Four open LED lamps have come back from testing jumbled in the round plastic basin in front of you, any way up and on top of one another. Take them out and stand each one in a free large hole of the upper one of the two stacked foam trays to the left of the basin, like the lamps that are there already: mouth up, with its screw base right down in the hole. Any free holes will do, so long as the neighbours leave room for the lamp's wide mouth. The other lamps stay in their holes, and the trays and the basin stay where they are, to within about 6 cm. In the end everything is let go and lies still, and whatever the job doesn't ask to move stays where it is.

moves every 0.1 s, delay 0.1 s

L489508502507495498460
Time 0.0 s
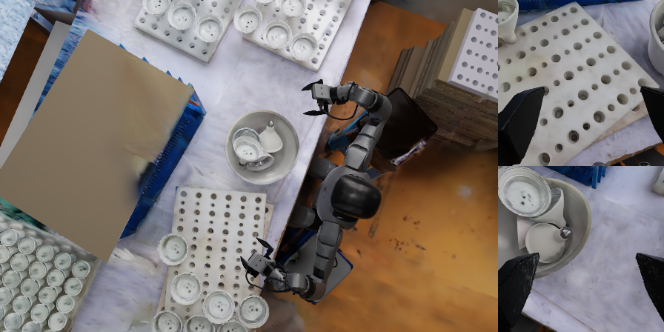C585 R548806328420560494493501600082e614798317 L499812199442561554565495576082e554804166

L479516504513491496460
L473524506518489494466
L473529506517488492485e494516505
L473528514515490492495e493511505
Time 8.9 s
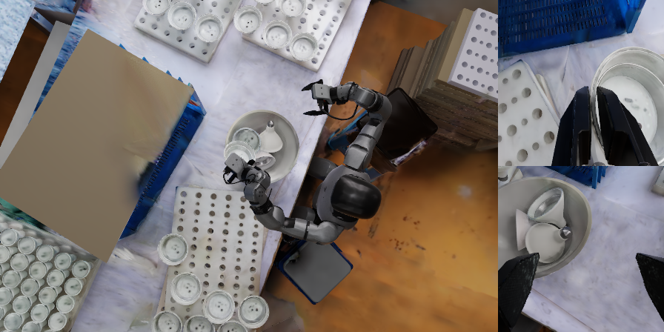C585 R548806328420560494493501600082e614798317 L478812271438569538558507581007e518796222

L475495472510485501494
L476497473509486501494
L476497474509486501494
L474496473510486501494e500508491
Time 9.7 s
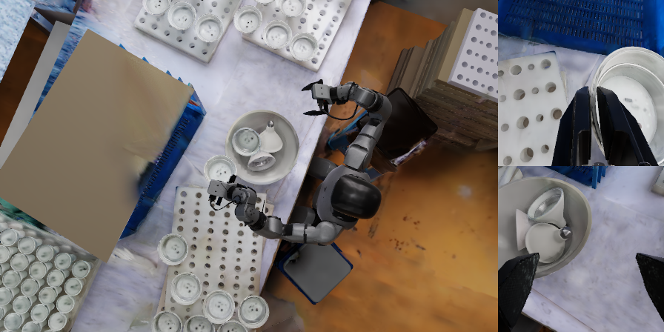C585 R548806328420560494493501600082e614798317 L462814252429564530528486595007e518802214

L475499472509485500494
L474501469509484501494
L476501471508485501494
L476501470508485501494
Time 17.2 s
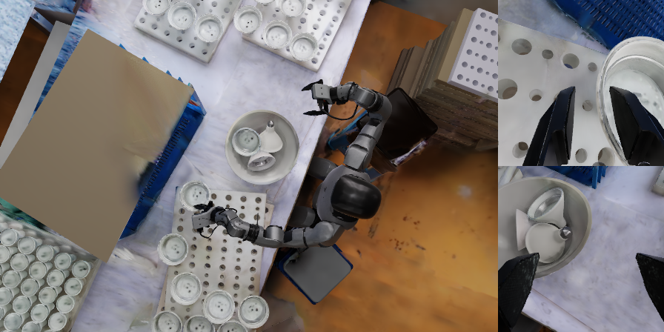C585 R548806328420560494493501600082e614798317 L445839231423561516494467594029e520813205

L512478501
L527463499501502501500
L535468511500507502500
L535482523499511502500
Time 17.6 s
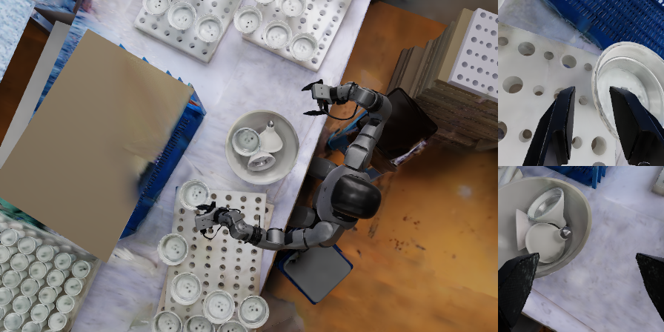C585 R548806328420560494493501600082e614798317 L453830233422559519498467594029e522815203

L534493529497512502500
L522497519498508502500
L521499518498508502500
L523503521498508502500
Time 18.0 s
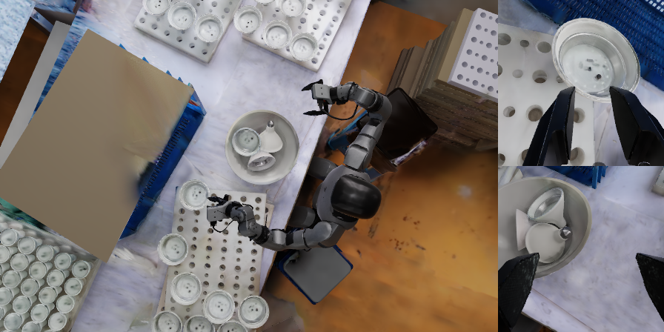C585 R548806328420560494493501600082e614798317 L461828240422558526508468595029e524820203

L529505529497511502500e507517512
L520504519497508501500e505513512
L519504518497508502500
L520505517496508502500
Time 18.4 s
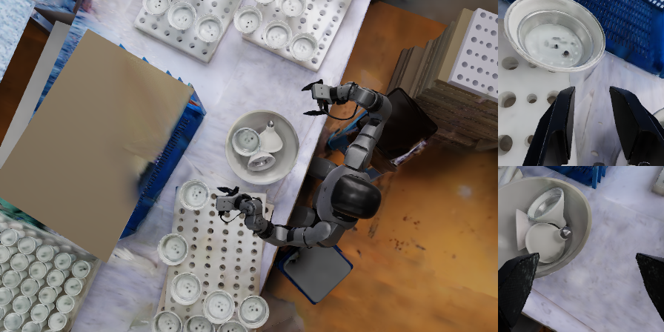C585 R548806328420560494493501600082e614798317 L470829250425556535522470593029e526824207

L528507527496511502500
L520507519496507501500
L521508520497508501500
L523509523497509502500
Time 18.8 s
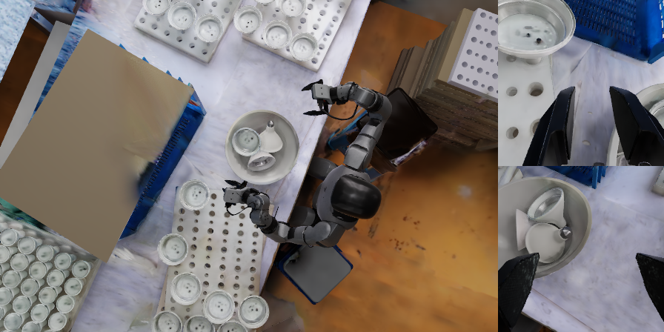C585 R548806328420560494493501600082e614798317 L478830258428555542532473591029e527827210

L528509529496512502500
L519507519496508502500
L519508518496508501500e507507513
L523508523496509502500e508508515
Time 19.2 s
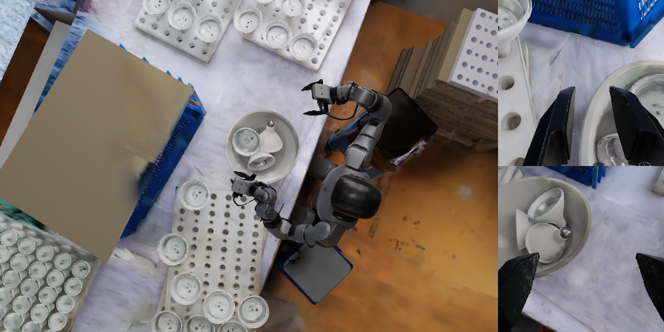C585 R548806328420560494493501600082e614798317 L484831265431554548542476588029e529828213

L528510528496511502500
L517508516496506502500
L519509518496507502500
L523509523496509502500
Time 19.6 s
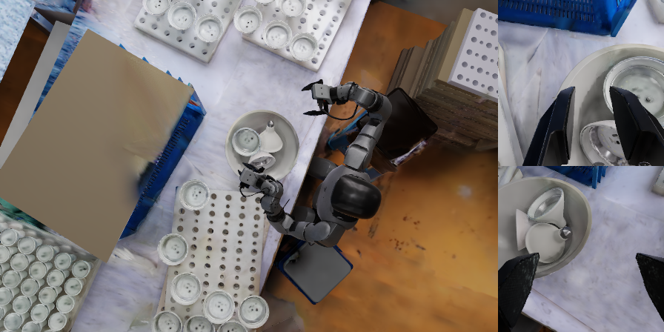C585 R548806328420560494493501600082e614798317 L492832273435554554552480583029e531830218

L529509530496512502500
L520508520497508501500
L519508520496508502500
L522509523496509502500
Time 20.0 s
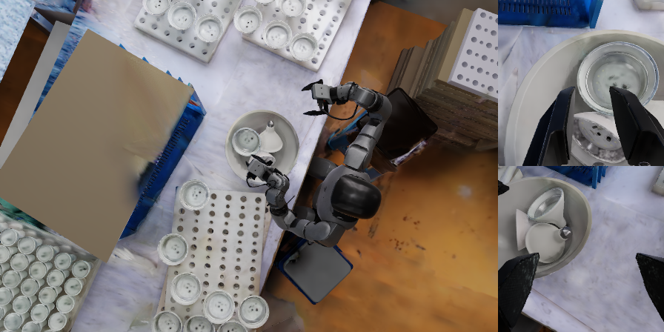C585 R548806328420560494493501600082e614798317 L500834281440554560562483577029e532830222

L527509528496511502500
L519508520497508502500
L516507516497506501500
L514507514497505501500
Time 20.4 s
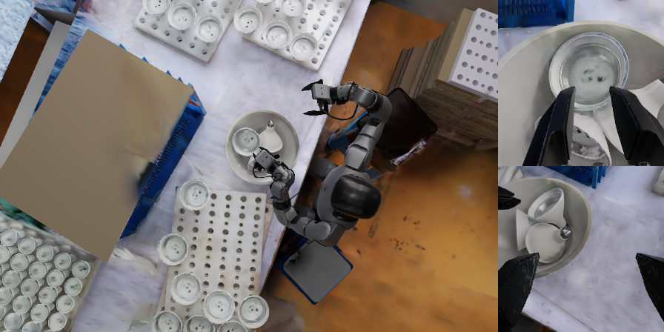C585 R548806328420560494493501600082e614798317 L507835289446554564570487570029e533830225

L515507515497506501500
L512506512498505501500
L510506510498504500500
L508505508
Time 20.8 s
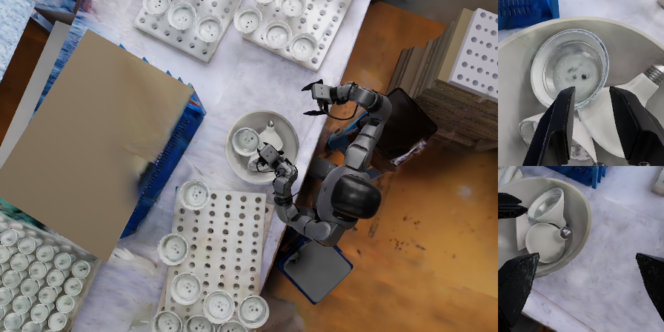C585 R548806328420560494493501600082e614798317 L511836293450554567575489565029e534830227

L507505508498502500500
L507505507
L507504507499502500500
L507504507499503500500
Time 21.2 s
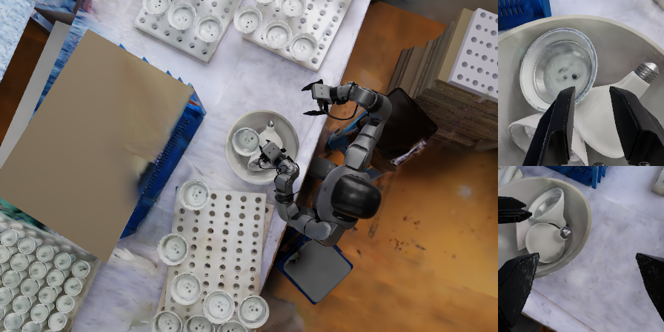C585 R548806328420560494493501600082e614798317 L513837296451555568577490563029e534829229

L505504504
L503504502
L502503501
L502503501
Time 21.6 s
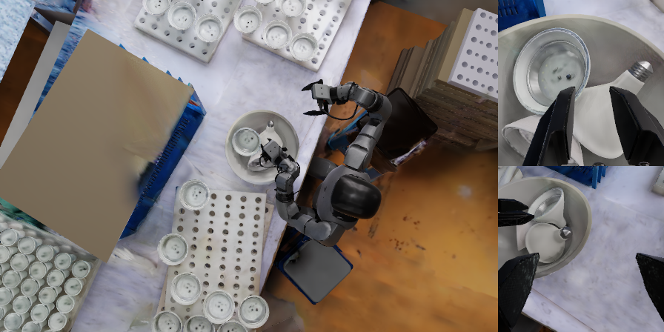C585 R548806328420560494493501600082e614798317 L514837297452555569578491562029e534829229

L502503501
L502503500
L501503500
L500502500
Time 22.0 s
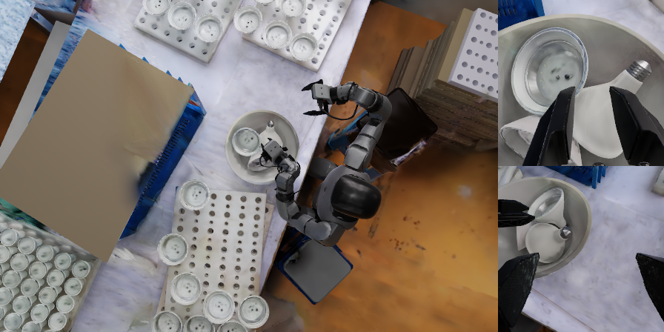C585 R548806328420560494493501600082e614798317 L515837297452555569578491562029e535829230

L500502500
hold
hold
hold
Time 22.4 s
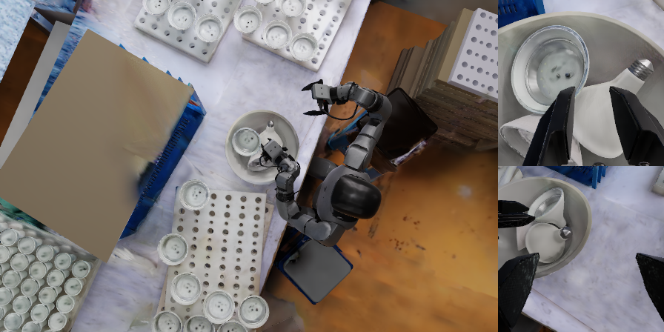C585 R548806328420560494493501600082e614798317 L514838297452555568578491562029e535829230

hold
L494507508
L489512514500499501500
L486515517
L488512515
L491507510
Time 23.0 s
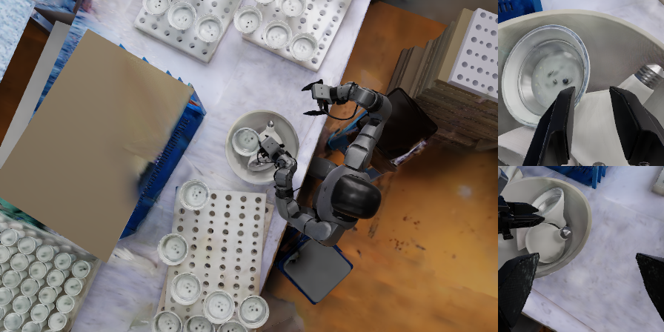C585 R548806328420560494493501600082e614798317 L511842302452556568578491563029e534828231

L493505508
L493504507
L493504507
L494503507
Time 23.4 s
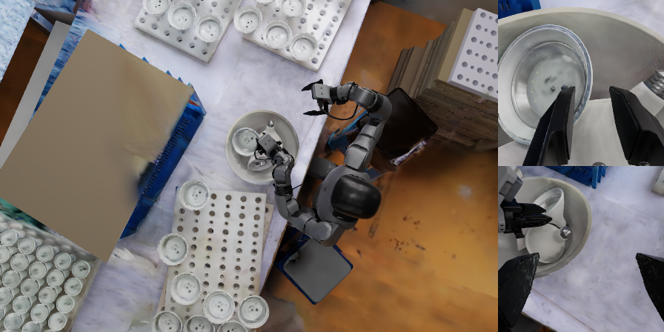C585 R548806328420560494493501600082e614798317 L509845304452556567577491563029e534827232

L495502507
L495502507500499502500
L494502506
L496500505501500501470
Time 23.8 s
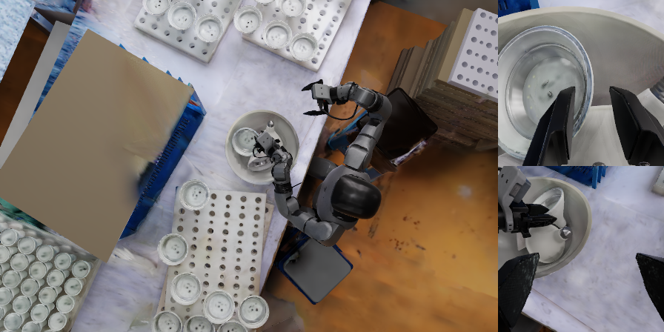C585 R548806328420560494493501600082e614798317 L508847306451556567577492563029e534826233

L497499502501500501470
L500498502501501501484
L502500501500501500494
L502500501500501500494
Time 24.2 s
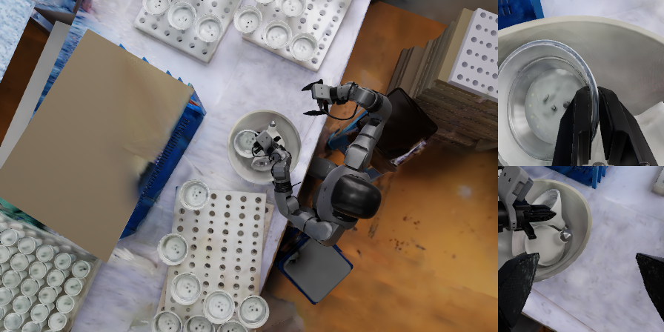C585 R548806328420560494493501600082e614798317 L506846307449554567576493564006e534825234

L502501501500501499494
hold
hold
hold
hold
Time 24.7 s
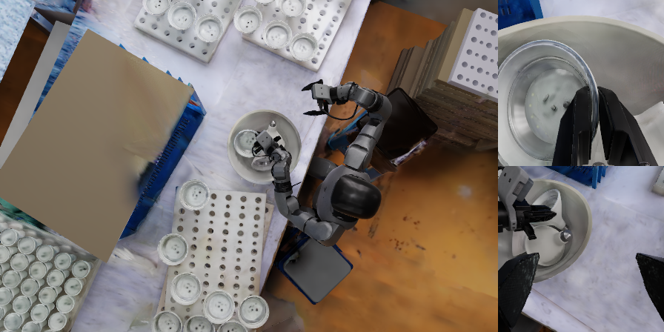C585 R548806328420560494493501600082e614798317 L506846307449554567577493564006e534825234

hold
L500487500
L500473500
L499452499
L497437500
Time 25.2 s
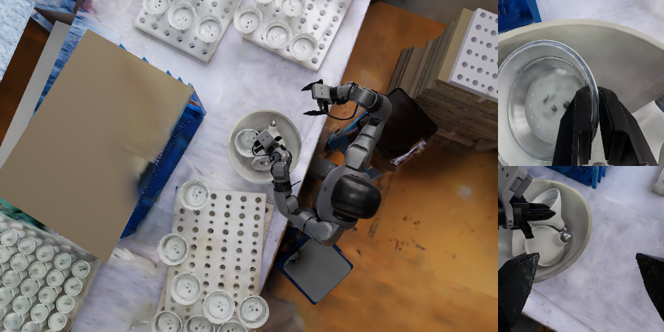C585 R548806328420560494493501600082e614798317 L507840307451556567578493562006e533821236

L496430498
L495430496501499501494
L481441484502499503494
L469451474503499506494
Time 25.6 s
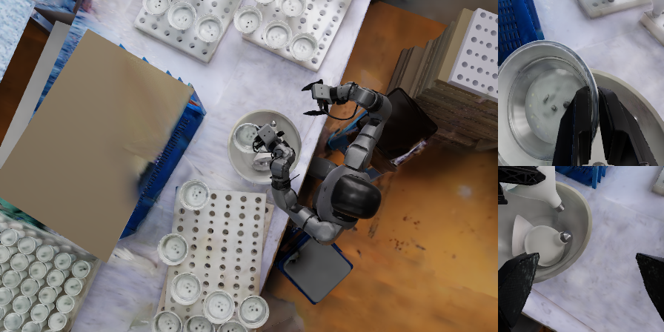C585 R548806328420560494493501600082e614798317 L504814305450553569579494561006e528810238

L464467469503500508494
L469475472504501509494
L472482473504502509494
L478486480503501507494
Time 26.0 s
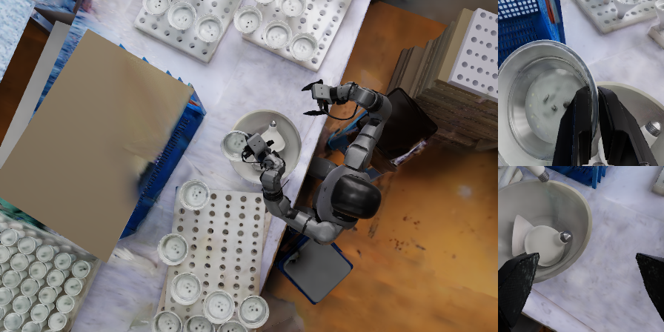C585 R548806328420560494493501600082e614798317 L495808296449548571581498559006e523806232

L478489475501500508494
L480491471499501508494
L476490463497501510494
L484491473498501508494
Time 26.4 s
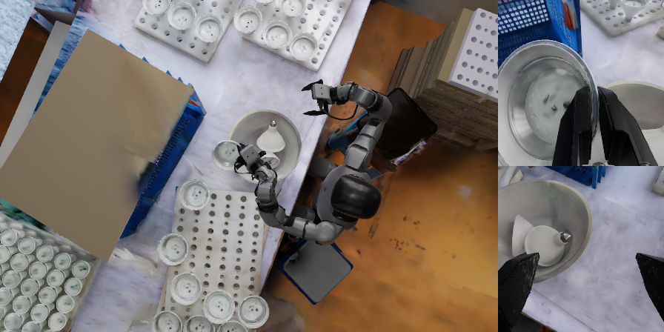C585 R548806328420560494493501600082e614798317 L488807286447545572582506557006e520806223

L486493471497500507494
L488496468496501506494
L484495459494500508494e497487458
L487495469495500507494e499487466
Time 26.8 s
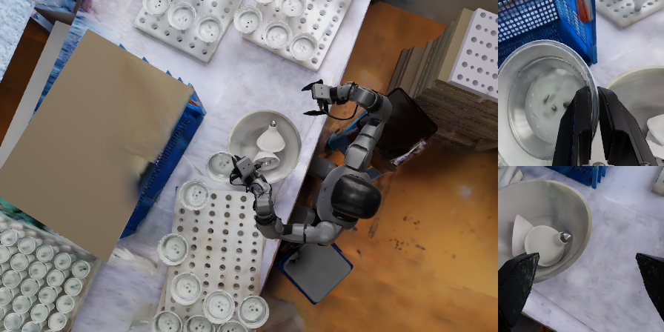C585 R548806328420560494493501600082e614798317 L483808274446547570583515554006e518804212

L492497471495501505494
L498498471494503503494
L492498458491499505494
L495498469493499504494
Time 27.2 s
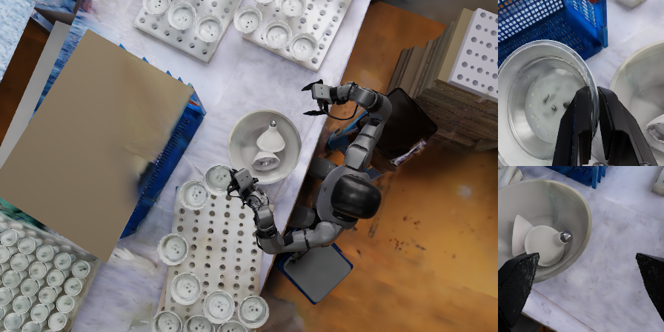C585 R548806328420560494493501600082e614798317 L483810263448553566584522549006e519800201

L497499469493499503494e509487474
L499501465492499502494e512485471
L499502458490498502494
L501499473494499502494
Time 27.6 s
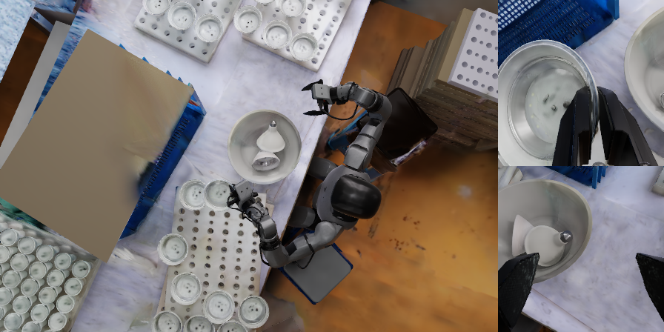C585 R548806328420560494493501600082e614798317 L484813250448562559585528545006e522796191

L501501472493498501494
L502504467491498500494
L502505460489497501494
L500502469492497502494
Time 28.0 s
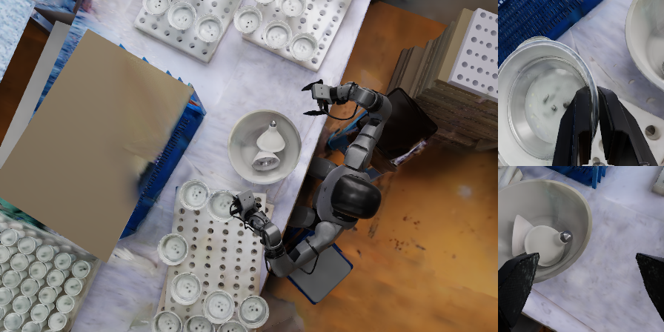C585 R548806328420560494493501600082e614798317 L487817239451571551586530541006e527793185

L498507482496498502494e512494487
L495510490499498503494e509498490
L495512493501498503494
L495508496501498503494
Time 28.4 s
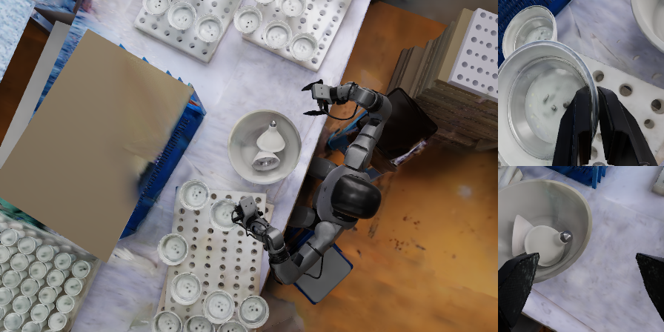C585 R548806328420560494493501600082e614798317 L488823234453575547587531539006e530792181

L493502497501498505494
L492499497501498505494
L492499496501497505494
L490498495501497505494
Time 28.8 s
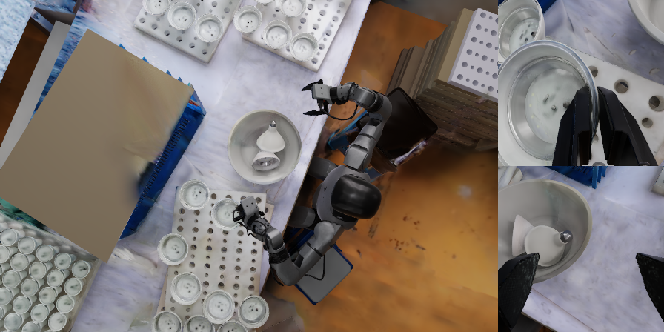C585 R548806328420560494493501600082e614798317 L489827234454575547587530538006e531793179

L491498494501497505494
L491498494501497505494
L491496495501497505494
L490492497502497506494
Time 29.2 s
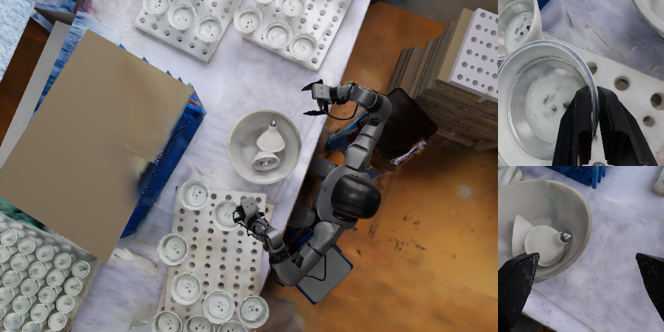C585 R548806328420560494493501600082e614798317 L490830234454576547588530538006e532794179

L490491496502497506494
L490490497501497505494
L490489497501497505494
L490490497501497505494
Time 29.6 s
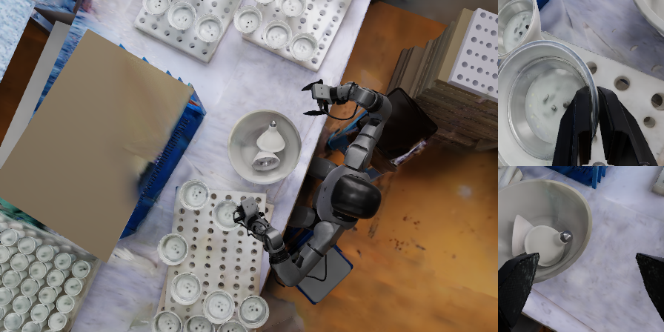C585 R548806328420560494493501600082e614798317 L489829234453575547587531538006e532794179

L492493495501497504494
L494494498501498503494
L497496499
L499498500
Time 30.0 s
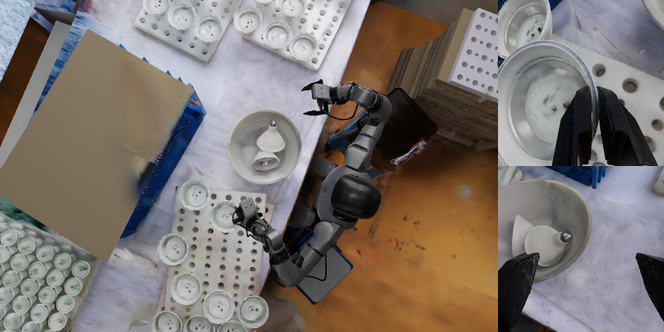C585 R548806328420560494493501600082e614798317 L487828233449573546585533541006e532794178

hold
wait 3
L501503500
L502506499
L503508498
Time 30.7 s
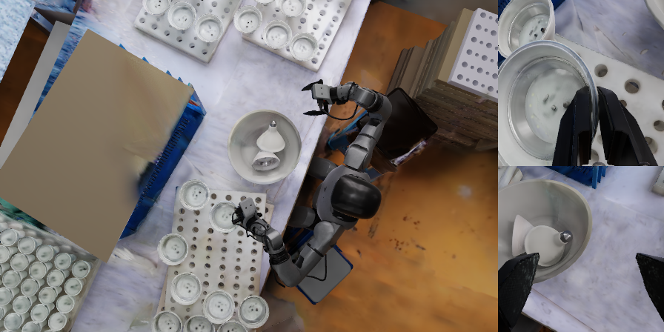C585 R548806328420560494493501600082e614798317 L487828232449573546585534541006e532794178

L503506498
L502507499
L501508500
L500509500
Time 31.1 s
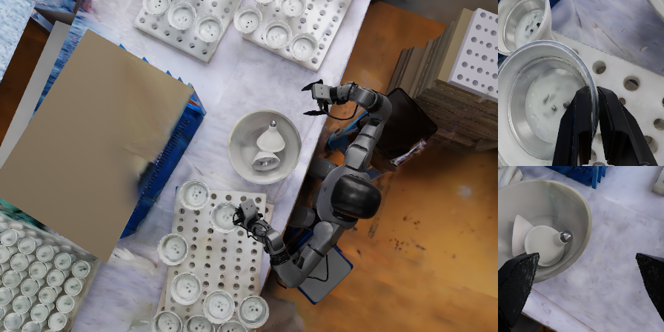C585 R548806328420560494493501600082e614798317 L488830232449573546585533541006e533795177

L500509499
L500509499
L501509500
L500509500
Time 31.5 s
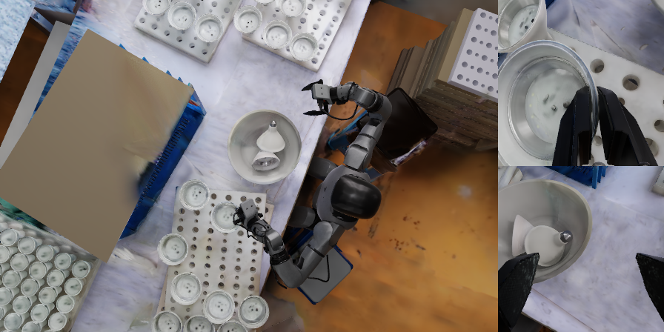C585 R548806328420560494493501600082e614798317 L487833232449573546585533541006e534796177

L500510500
L501511500
L502510500
L502511500
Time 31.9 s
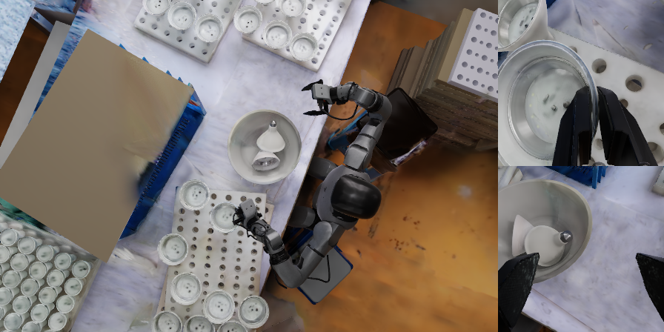C585 R548806328420560494493501600082e614798317 L486835232447571546584535542006e534796177

L503513500
L503515501
L502514501
L502512502
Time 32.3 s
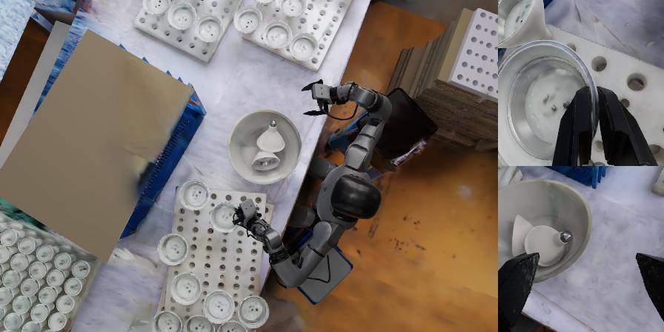C585 R548806328420560494493501600082e614798317 L486838232447572546584535542006e534798177

L502509501
L503506501
L503504501
L503504501
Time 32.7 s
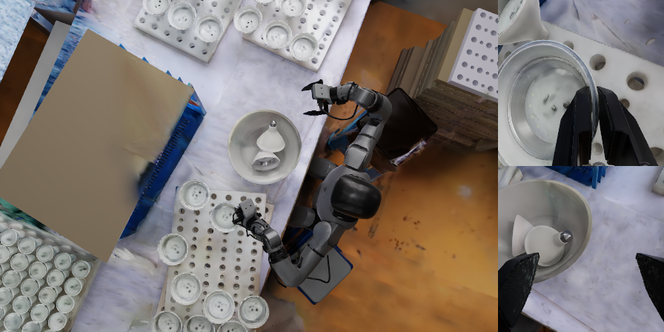C585 R548806328420560494493501600082e614798317 L486839232448572546584535541006e533798177

L503504501
L503503501
L503503501
L502503501
L502502501
L502502500
L502502500
L501502500
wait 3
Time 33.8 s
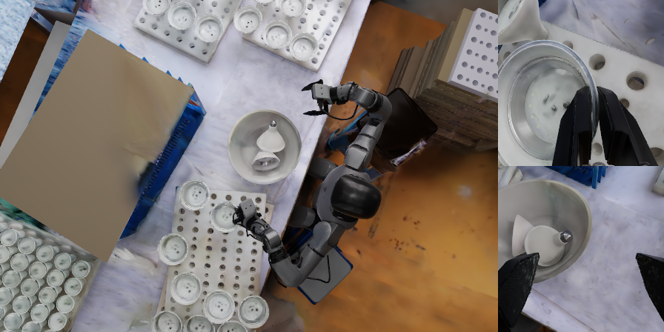C585 R548806328420560494493501600082e614798318 L486839232448572546584535541006e533798177

R485500499500494504470 L501501500500500500524
R470499497501488509470 L501501500500500500524
R471499498501489509482 L498498499499499502517
R469501497502488508500 L496496499
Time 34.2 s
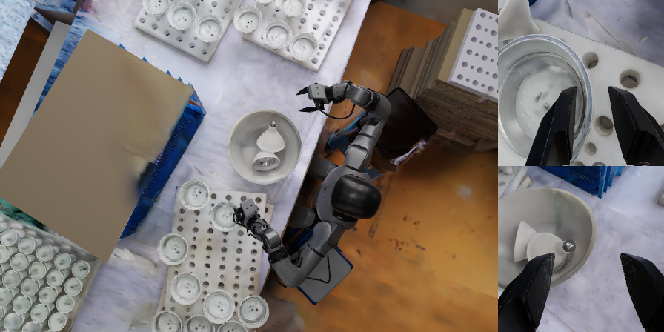C585 R541805327417553486484500599053e612797318 L488841232450573546585533541029e533799177

R465501496502485509500 L497496499
R472500497502488507500 L498497499
R476506495504487505500 L504485495
R475508490507484504500 L509474491
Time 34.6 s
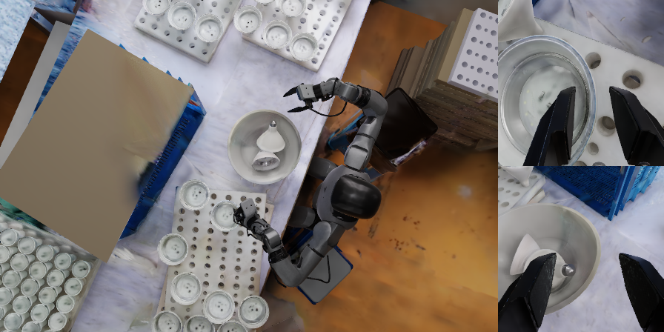C585 R531806325416547474469497595053e607795320 L487839231448573545585535541029e535797176

R471508486510480505500 L514467488
R474512486510481503500 L517468491
R480517487511481501500 L512480495
R485524488511482497500 L507492500
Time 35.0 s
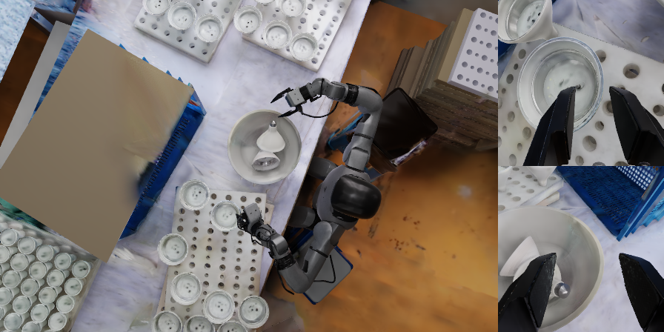C585 R521806319420545460447481583053e600792322 L491828227447572545584536541029e539791174

R491529490513483494500 L503501501
R494527491514483493500
R497523492516483494500
R497518492516483496500
